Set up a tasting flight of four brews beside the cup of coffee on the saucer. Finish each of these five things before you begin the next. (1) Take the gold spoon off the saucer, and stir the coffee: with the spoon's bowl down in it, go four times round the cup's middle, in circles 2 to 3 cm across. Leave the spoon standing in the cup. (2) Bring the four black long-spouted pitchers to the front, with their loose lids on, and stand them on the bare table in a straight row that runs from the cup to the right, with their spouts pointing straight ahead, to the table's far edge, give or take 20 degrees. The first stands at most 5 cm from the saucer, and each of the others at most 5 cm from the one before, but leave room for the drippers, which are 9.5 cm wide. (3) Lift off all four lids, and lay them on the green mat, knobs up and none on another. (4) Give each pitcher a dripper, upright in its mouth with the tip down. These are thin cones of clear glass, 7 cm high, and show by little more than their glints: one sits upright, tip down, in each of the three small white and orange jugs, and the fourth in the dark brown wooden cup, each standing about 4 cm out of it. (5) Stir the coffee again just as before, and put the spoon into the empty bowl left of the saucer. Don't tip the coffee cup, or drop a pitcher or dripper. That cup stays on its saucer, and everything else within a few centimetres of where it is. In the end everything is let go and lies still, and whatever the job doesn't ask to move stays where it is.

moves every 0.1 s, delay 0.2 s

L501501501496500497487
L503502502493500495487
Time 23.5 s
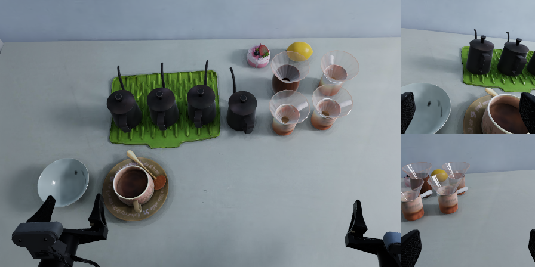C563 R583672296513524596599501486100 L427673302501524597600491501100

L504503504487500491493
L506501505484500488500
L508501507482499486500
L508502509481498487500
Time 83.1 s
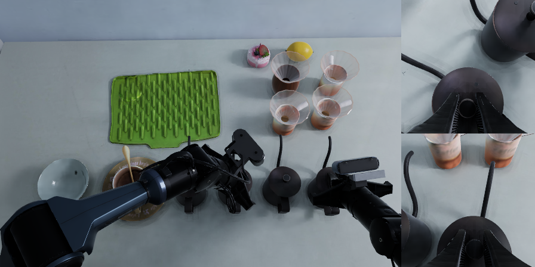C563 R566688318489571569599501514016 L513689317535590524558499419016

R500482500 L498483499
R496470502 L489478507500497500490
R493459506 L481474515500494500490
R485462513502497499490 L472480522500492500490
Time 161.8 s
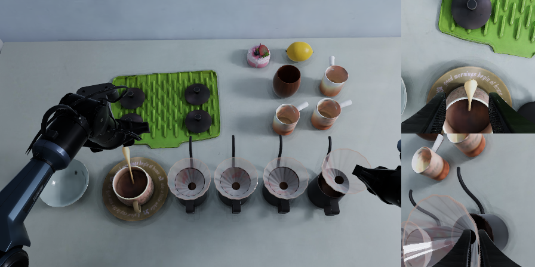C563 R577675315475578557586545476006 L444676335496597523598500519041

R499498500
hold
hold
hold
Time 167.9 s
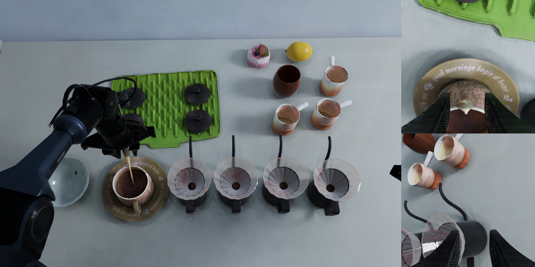C563 R594671314469576557583551477027 L446692335501600497598500518033

hold
hold
hold
L500500500500500500468
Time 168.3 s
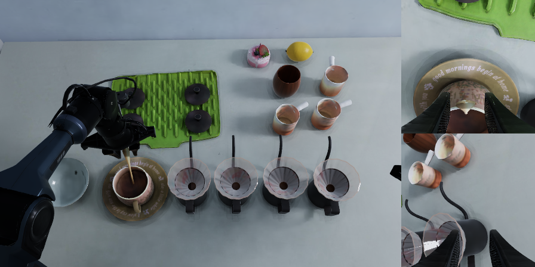C563 R594671313469576557583551476027 L446692335501600497598500518033

L500500500500500500468
L500500500500500500483
L500500500500500500485
L500500500500500500485
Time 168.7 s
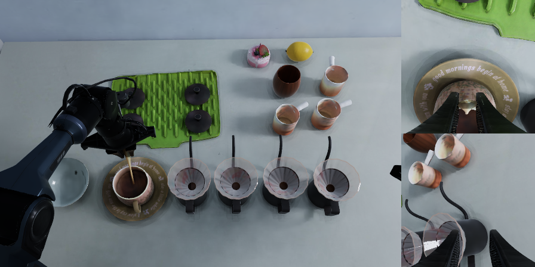C563 R594671313469576557583551476027 L446692335501600497598500518017

L500500500500500500485
L500495499505501501490
L501490498510502501490
L502483495516503502490
L503478493521504503490
L503477493525504503490
L502479493526504503490
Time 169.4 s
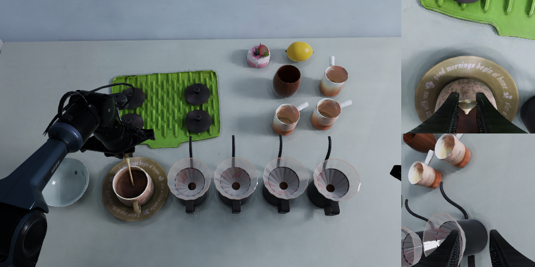C563 R594671313469576557583551476027 L446688333500600508599498515017

L501482494526504503490
L501484494526505503490
L501486493526505503490
L501487492526505503490
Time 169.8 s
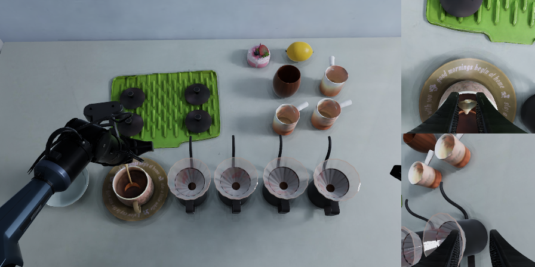C563 R594671313469576557583551476027 L446683329499594534600498509017

L501488491527505502490
L501489492525504502490
L502490495519504500490
L503492496516503500490
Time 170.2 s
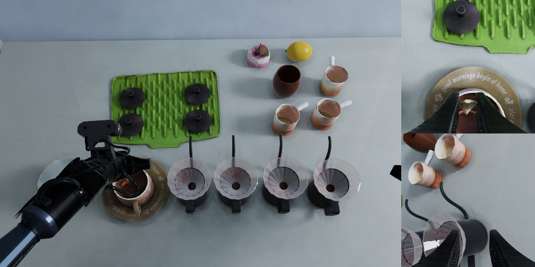C563 R594671313469576557583551476027 L445680325497581559600500505017

L504493495515504500490
L503494493516504500490
L503494495514504500490
L503495495513504500490
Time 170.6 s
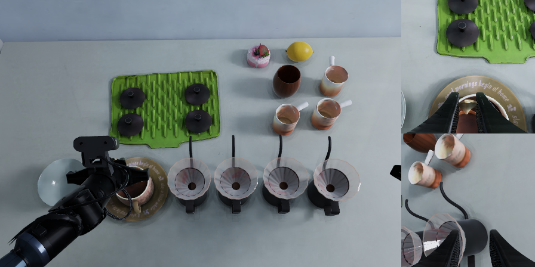C563 R594671313469576557583551476027 L444679323498571571600501502017

L504495494513504500490
L504496495509503499490
L502497497506502499490
L501498499503502499490
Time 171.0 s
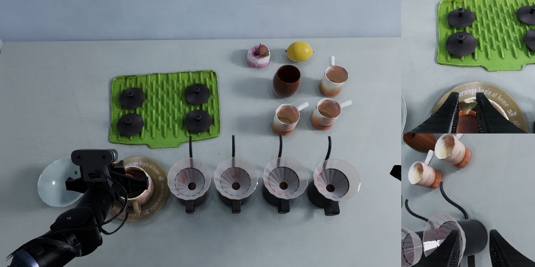C563 R594671313469576557583551476027 L445678322500562578600501499017

L501499498
L501499498
L501499498
hold
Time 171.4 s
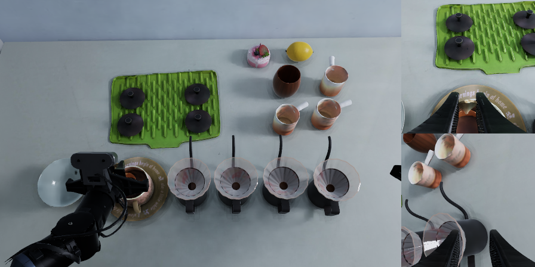C563 R594671313469576557583551476027 L445677322500561579600501499017

hold
hold
hold
hold
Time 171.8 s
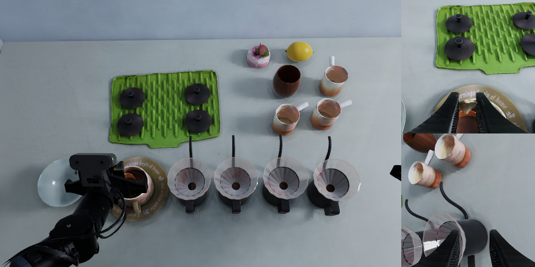C563 R594671313469576557583551476027 L445677322501561579600500498017

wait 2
L502503494
L503505488500502500490
L506505485500504500490
L505502485500504501490
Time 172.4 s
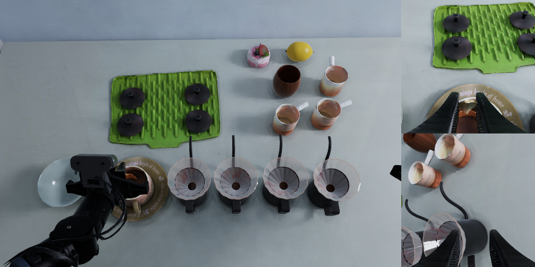C563 R594671313469576557583551476027 L447678320504561579600499496017

L508501490500504502490
L510501494499504501490
L510501501499503501490
L510501506499503501490
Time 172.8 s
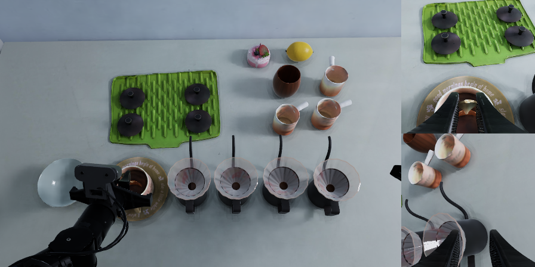C563 R594671313469576557583551476027 L450678316509560579599500489017

L509500512
L508499517500501500490
L501498518500498500490
L496498518500496500490
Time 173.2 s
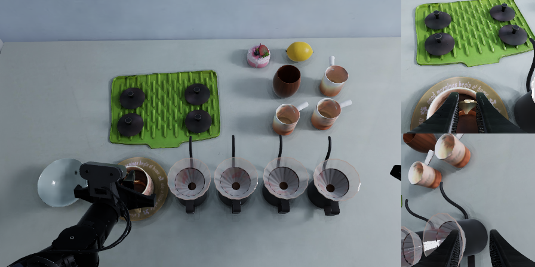C563 R594671313469576557583551476027 L452678318511560579599500487017

L491499513500494500490
L488499509500493500490
L487500502500494500490
L487500497500495501490
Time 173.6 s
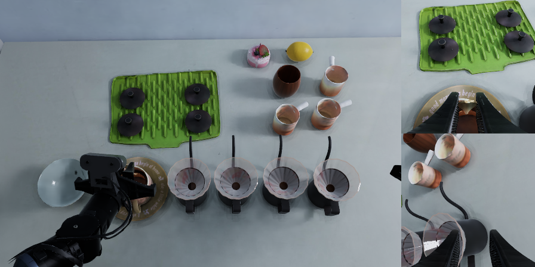C563 R594671313469576557583551476027 L450678322507560579600499492017

L490501491499497501490
L491501485
L497502484499500502490
L502502484499503502490
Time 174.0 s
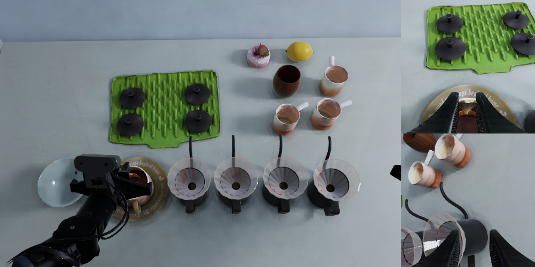C563 R594671313469576557583551476027 L447678320506560580600498494017

L507502489499504502490
L510501493499505501490
L511501500499504501490
L510501506500503501490
